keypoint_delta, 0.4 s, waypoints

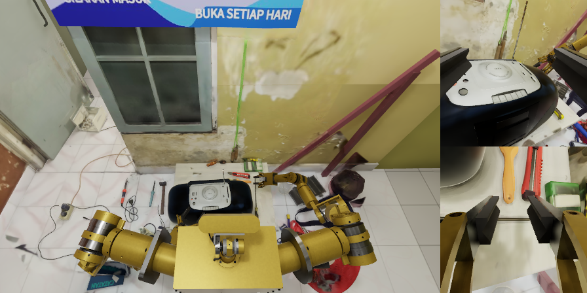R 267 1536 755, -42 83 36, 5 -38 93, 33. L -116 1290 450, 49 13 86, 85 -28 -44, 87. Camera 1787, 1 83 56, 100 -1 0

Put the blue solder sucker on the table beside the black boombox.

R497501493492496498503497507 L500500500504499498496501502
